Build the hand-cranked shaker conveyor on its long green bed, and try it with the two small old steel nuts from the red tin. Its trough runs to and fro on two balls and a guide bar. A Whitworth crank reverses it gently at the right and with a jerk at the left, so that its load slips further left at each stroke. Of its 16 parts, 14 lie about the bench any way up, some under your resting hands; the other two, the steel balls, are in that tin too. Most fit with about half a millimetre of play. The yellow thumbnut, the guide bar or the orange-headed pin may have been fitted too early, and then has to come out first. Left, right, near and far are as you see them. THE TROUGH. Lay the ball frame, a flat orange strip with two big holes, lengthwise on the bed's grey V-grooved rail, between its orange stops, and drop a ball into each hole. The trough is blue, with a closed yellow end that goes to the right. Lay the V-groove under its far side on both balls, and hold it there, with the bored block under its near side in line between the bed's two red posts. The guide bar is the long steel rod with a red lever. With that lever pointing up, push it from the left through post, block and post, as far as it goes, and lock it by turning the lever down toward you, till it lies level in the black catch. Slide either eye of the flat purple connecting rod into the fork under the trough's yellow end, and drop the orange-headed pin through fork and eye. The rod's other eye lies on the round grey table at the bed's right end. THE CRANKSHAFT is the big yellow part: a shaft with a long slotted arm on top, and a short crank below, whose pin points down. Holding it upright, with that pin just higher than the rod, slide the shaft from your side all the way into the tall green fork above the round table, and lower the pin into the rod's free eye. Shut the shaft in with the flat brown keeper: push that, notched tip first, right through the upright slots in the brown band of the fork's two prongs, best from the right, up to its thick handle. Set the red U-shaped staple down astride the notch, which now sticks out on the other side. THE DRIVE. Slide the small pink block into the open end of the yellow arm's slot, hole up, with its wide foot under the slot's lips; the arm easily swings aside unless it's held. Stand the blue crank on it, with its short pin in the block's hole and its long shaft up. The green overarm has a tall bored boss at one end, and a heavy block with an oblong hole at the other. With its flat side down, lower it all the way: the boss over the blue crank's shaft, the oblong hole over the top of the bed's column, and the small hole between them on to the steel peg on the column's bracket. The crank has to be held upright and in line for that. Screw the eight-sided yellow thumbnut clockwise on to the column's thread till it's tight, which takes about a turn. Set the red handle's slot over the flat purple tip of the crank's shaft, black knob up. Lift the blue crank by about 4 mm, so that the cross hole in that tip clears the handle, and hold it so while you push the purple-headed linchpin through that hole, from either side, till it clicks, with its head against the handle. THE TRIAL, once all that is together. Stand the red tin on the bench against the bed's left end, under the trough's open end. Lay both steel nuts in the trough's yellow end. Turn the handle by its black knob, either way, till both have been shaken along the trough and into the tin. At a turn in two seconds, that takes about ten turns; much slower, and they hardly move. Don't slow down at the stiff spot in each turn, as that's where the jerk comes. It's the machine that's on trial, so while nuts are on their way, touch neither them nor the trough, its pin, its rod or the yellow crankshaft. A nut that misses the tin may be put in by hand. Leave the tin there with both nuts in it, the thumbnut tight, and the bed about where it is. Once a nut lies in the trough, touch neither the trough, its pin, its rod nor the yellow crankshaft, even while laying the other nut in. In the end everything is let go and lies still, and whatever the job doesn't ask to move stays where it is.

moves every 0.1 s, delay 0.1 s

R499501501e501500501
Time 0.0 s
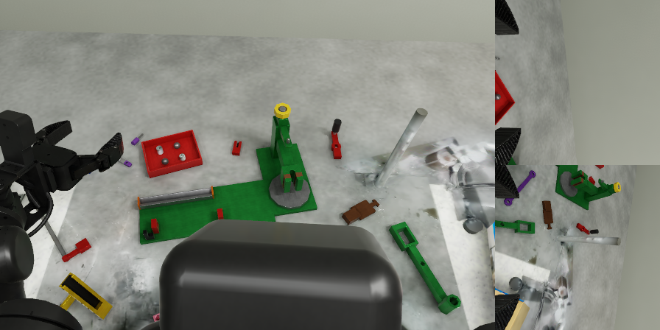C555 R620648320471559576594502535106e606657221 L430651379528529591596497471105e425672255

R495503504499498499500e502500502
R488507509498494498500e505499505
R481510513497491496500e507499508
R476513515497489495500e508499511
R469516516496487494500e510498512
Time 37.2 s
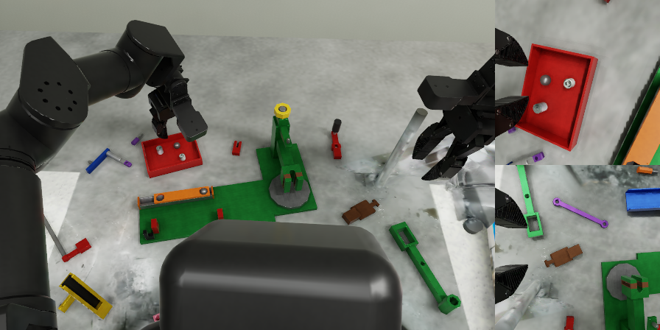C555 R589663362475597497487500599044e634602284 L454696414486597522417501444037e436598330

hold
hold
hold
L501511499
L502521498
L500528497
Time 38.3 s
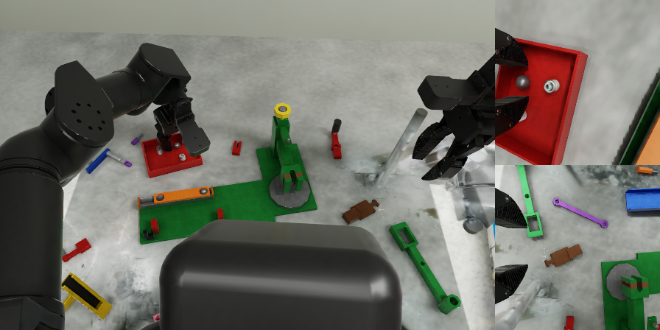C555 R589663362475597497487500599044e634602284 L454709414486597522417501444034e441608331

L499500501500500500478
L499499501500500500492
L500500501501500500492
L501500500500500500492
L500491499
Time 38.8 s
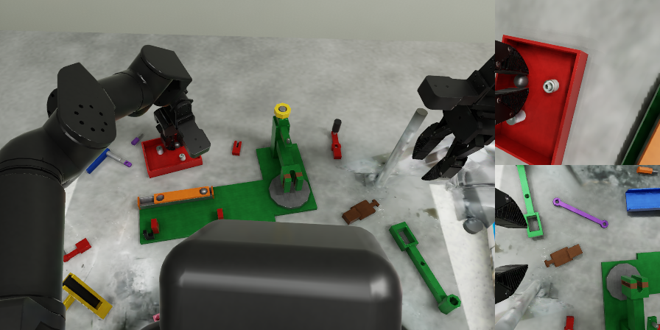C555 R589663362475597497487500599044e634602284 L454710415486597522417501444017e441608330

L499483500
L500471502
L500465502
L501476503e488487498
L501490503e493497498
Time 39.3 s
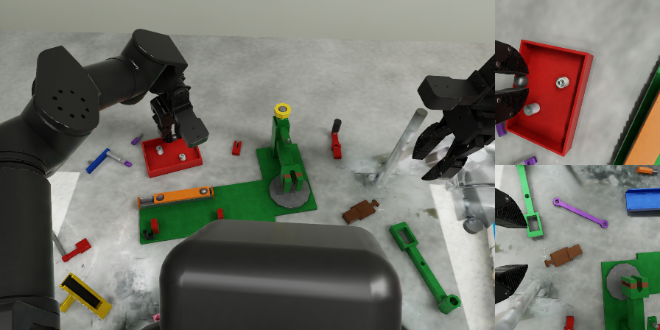C555 R589663362475597497487500599044e634602284 L454700414485597521417500444017e437602330

hold
hold
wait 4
L499495490500497500490
L499491480500494500490
L500492470500494500490
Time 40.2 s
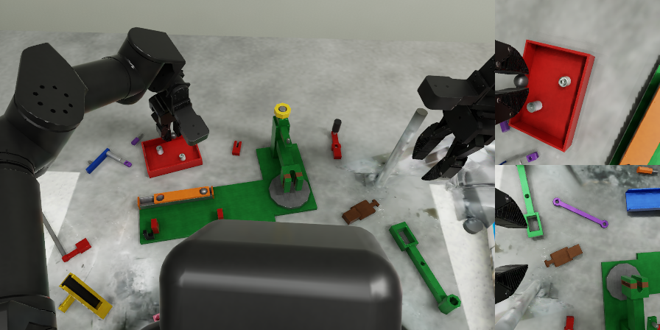C555 R589663362475597497487500599044e634602284 L454698412485597521419500441017e433599329

L500497465500493500490
L499501466499494500490
L499500467500494500490
L498500465500493500490
L499501465500493500490
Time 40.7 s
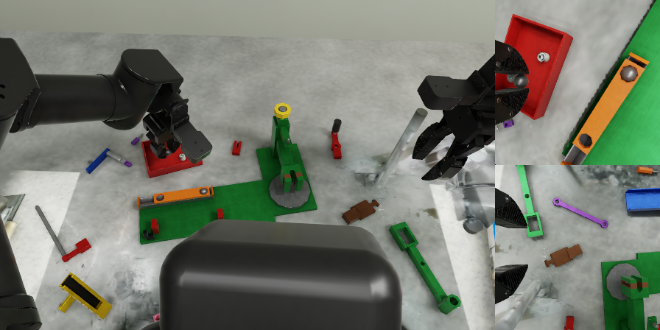C555 R589663362475597497487500599044e634602284 L452697396482596519428501431017e421591324

L499501465500493500490
L499501465500493500490
L499501468500493500490
L499501473500495500490
L499501478500496500490
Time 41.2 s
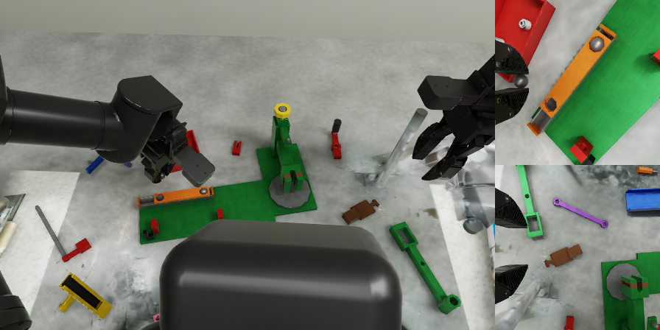C555 R589663362475597497487500599044e634602284 L451698380480596517438501422017e414588319

L499501482500497500490
L500501486500498500490
L500501490500498500490
L500503493
L500505495
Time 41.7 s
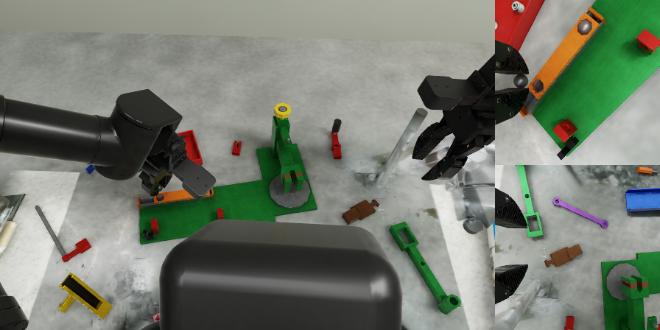C555 R589663362475597497487500599044e634602284 L450698373479596517442501419017e411588318

L499507495500499500490
L499508494
L499508494499498500490
L500506495
L500502498
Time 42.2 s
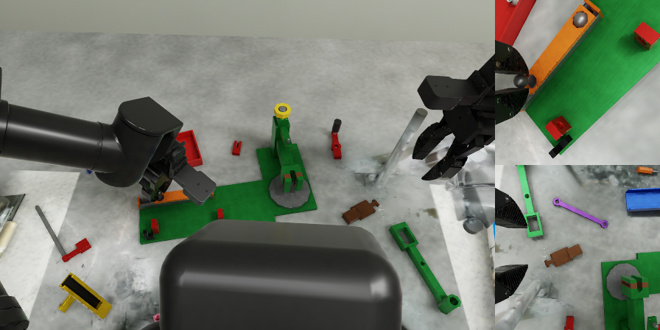C555 R589663362475597497487500599044e634602284 L449702371478596515444501417017e411589318

hold
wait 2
L501504501
L501509501
L500508500500500500522
L500503500500500500522
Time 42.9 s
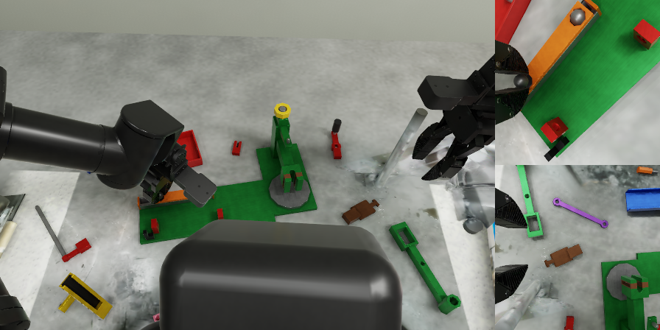C555 R589663362475597497487500599044e634602284 L450703371479596516444501417018e412590319

L499501501500500500518
L499501501500500501507
L500501500
hold
hold
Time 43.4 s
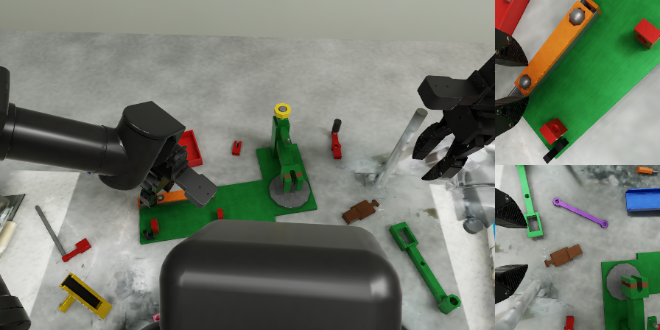C555 R589663362475597497487500599044e634602284 L450704371478596516444501417037e412590319

hold
L501493498
L503486497
L505476498
L506470499
L504467501
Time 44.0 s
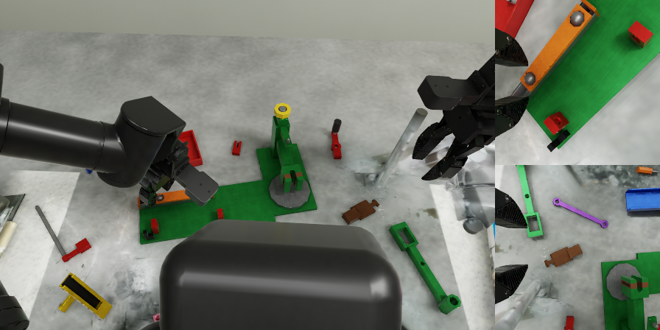C555 R589663362475597497487500599044e634602284 L451698369477596515444500417037e411588318

L502467501
L502480501
L502492502
hold
hold
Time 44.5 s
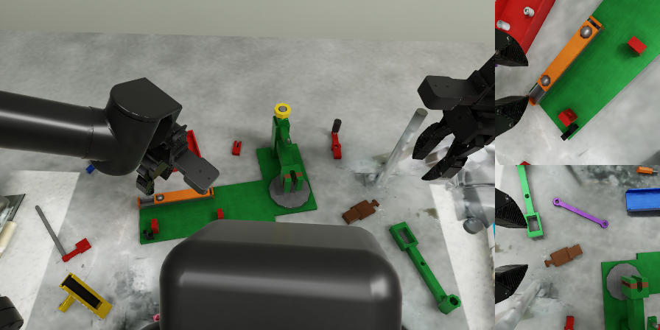C555 R589663362475597497487500599044e634602284 L451689370478596516444500417037e410582315

L506490493500497498500
L511482487500493498500
L519486481502491497500
L525495476502491497500
L526501472500492497500
L526501472500491496535
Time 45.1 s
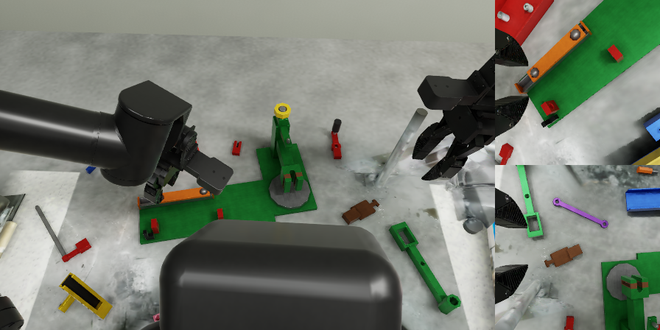C555 R589663362475597497487500599044e634602284 L458684361479597514457503410037e411582316

L526501472501490496535
L527502472500491496526
L528502471500491496510
L528502471500490496500
L528502471500490496500
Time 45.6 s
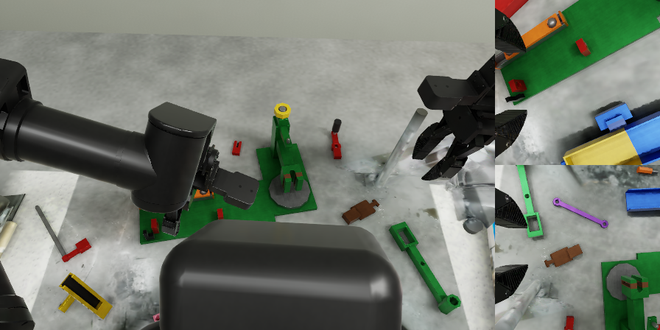C555 R589663362475597497487500599044e634602284 L469685347482598511476507403071e416591322

L528501473500490496500
L529497473501487496500e534481512
L533495469501485496500e535476510
L537495465501484496500e537466507
L536495463501482496500e537461503
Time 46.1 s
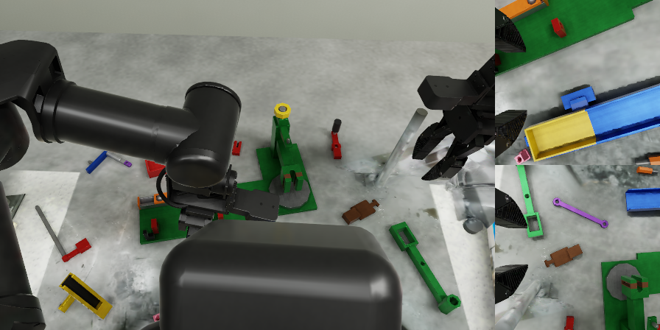C555 R589663362475597497487500599044e634602284 L479687334487599507489506401071e427589326

L532495467502481497500e534463500
L523499476502484499500e527474500
L513503485501490500500
L510504487500494499500
L509503488500496499500
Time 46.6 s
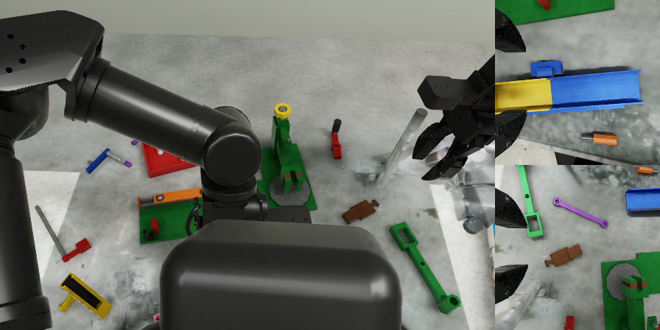C555 R589663362475597497487500599044e634602284 L493687320491599505514506401071e440578327

L506502492500497500500
L503505495
L501507498500499500500
L501508497500498500500e498513504
L501508497e497514504
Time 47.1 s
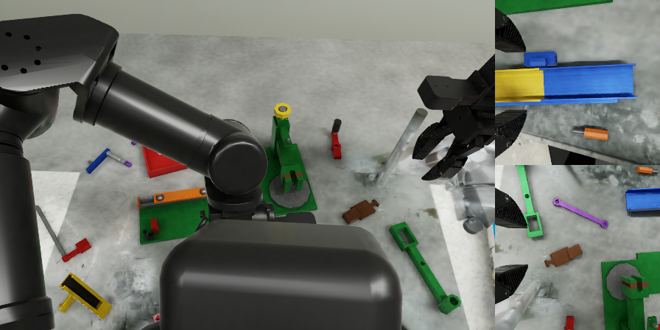C555 R589663362475597497487500599044e634602284 L494689317491599505517507402071e442579327

L502508496
L502507497499498499500
L501506499
L500503500
hold
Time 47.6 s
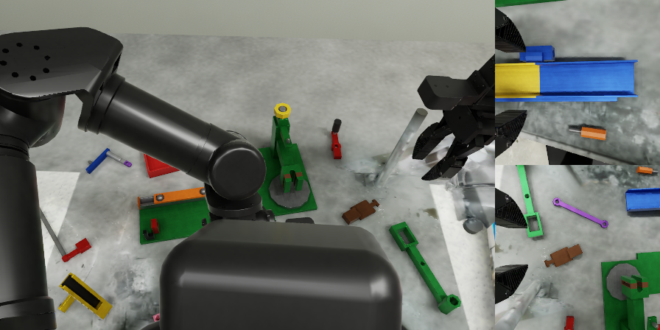C555 R589663362475597497487500599044e634602284 L495692316491600504519506402071e441584329

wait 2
L503511502
L506521502
L504526500
L502527500
L500522500
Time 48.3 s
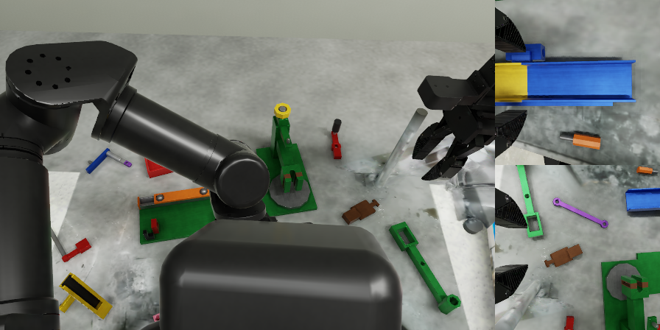C555 R589663362475597497487500599044e634602284 L497701317491600505520506402071e444590330

L499517499e498522502
L500509499500500500470e497515501
L501504498499500500470
L501500500500500500477
L501500500500500500489
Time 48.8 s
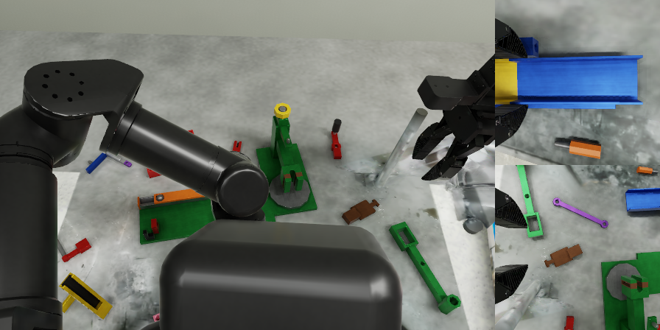C555 R589663362475597497487500599044e634602284 L496706317491600504520506402054e444595331

L501500500500500500489
L500500500500500500489
L500491500
L500483500
L501471502
L501465503
L501477503
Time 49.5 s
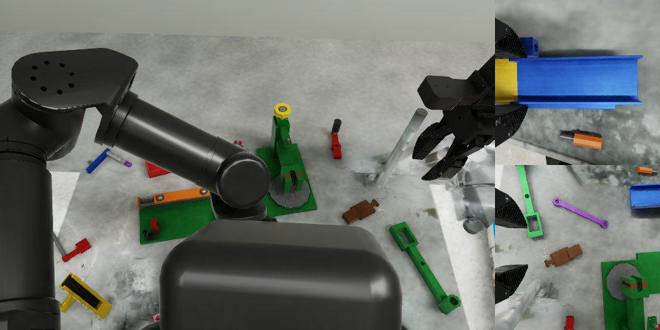C555 R589663362475597497487500599044e634602284 L496699316490599503520505402054e443591330

L501491503e496497499
hold
hold
hold
hold
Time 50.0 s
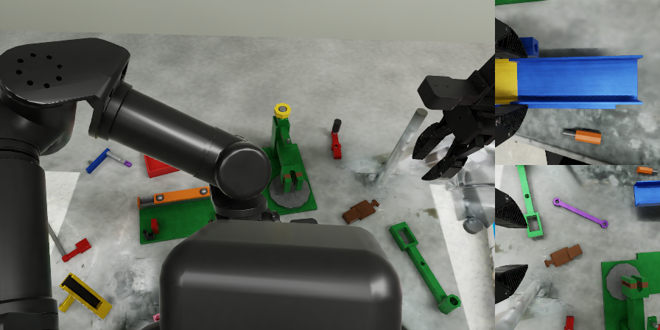C555 R589663362475597497487500599044e634602284 L497695317491599504520506402054e442588330

L501495501499508499490
L502491502498516499490
L505492503499518499490
L506494504499518499490
L506496503498519499490
L506497503498519499490
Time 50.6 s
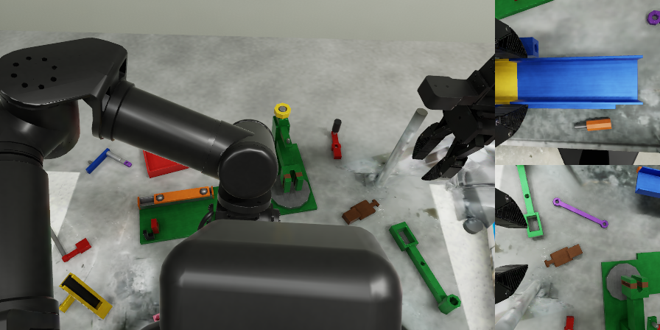C555 R589663362475597497487500599044e634602284 L497692319492600504492503400054e443590330

L506498502498519499490e501500500
L507498501498519498490e499491499
L504496504500520499490
L503498503500519499490
L503498503499519499490e497471494
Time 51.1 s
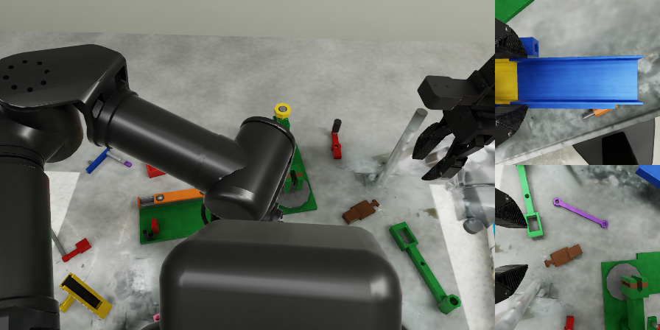C555 R589663362475597497487500599044e634602284 L501691321496600503456501410054e442589330

L501499503499519500490e498467493
L498499507501519500490
L500500505500519500490
L499500504500518500490
L500500506500518500490
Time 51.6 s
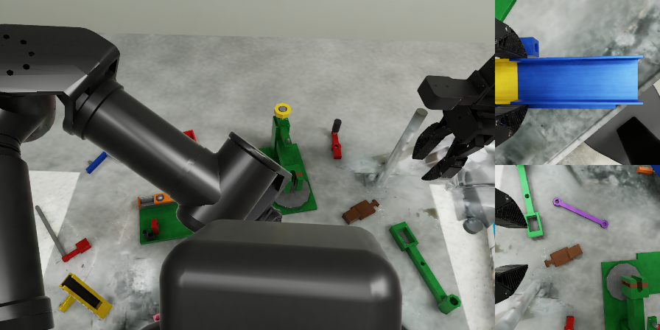C555 R589663362475597497487500599044e634602284 L503690322499600502431500428054e440579327

L500500504500519500490
L500500506500519499490
L500500506500518499490e492495496
L500500507500517500490e492498498
L502500506500518499490
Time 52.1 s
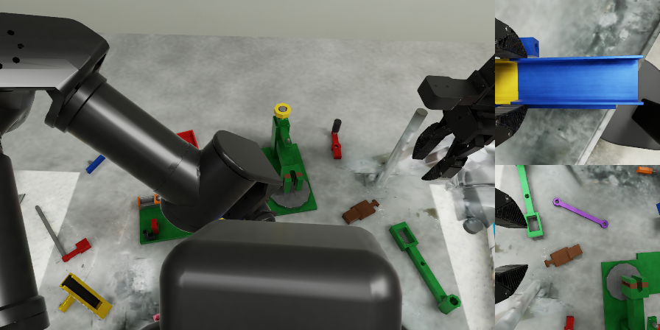C555 R589663362475597497487500599044e634602284 L504690324501600501409501459054e438574325

L502500506501518499490
L501500507501518499490
L502500506500518500490
L501501506501518500490
L502501506501518499490e496506501
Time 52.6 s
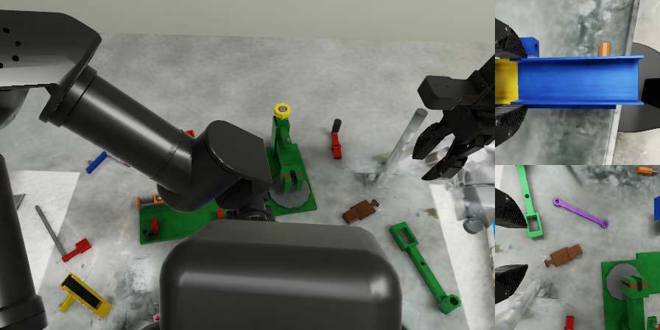C555 R589663362475597497487500599044e634602284 L506691326503600501400503492054e437573324

L502501506500518499490e495508502
L504502506500518499490
L504502505501519499490
L503503504501519499490
L503503504500518499490e501509504
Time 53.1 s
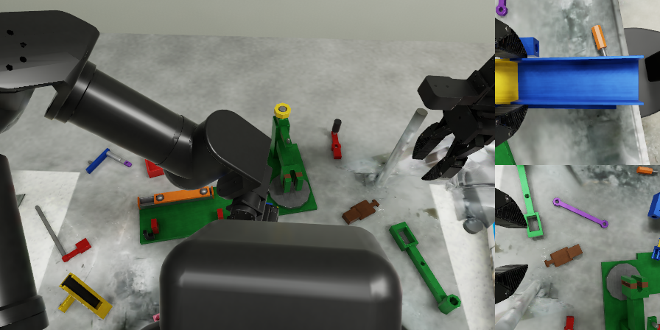C555 R589663362475597497487500599044e634602284 L508691329505600501403505523054e437574325

L503504505501518499490e501511504
L505505505501518498490
L505505505501518498490
L505506505501518499490
L504508504501519499490
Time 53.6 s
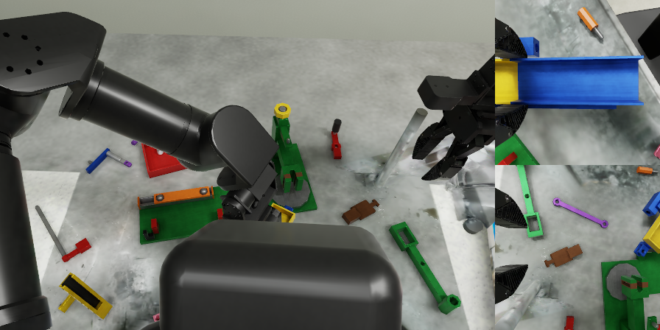C555 R589663362475597497487500599044e634602284 L509693331508600501416506554054e439578327

L504511504501518499490e504519507
L503513503501516499490e501522507
L504510501500510499490
L503508500499506500490
L503507500500505499490
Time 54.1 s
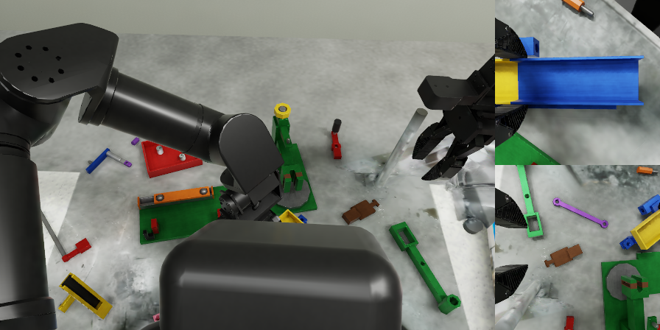C555 R589663362475597497487500599044e634602284 L510698333509600500433506574054e441584329

L501508500500504499490e496515503
L501508498500504500490e496517503
L502508499500503500490
L502507499500503499490
L501504499
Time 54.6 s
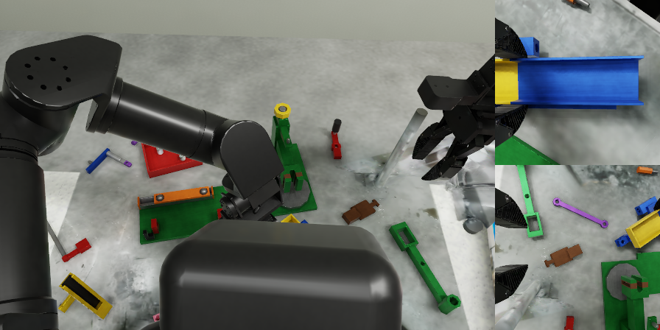C555 R589663362475597497487500599044e634602284 L511702333510599500438506578054e442589330

L501501498
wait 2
L501503500
L501506501
L501505501
L500506500
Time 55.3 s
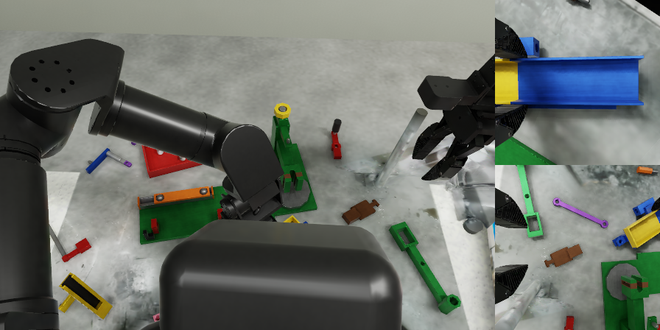C555 R589663362475597497487500599044e634602284 L511704334510599500439507579054e442591330

L500507500e498514501
L500506499e496515501
L501503499
hold
hold
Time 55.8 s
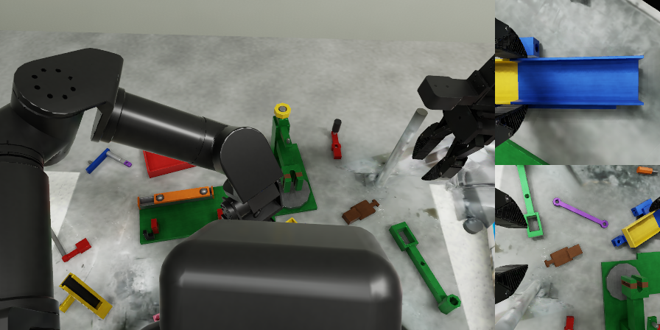C555 R589663362475597497487500599044e634602284 L511706333510599500439507579054e441594330

hold
L500501500500500500521
L500500500500500500521
L500500500500500500517
L500500500500500501507
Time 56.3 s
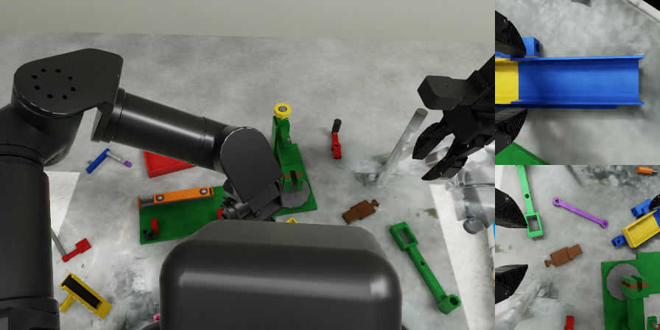C555 R589663362475597497487500599044e634602284 L511706334510599500439507579069e441594330

hold
hold
hold
hold
L498493499
L498486500
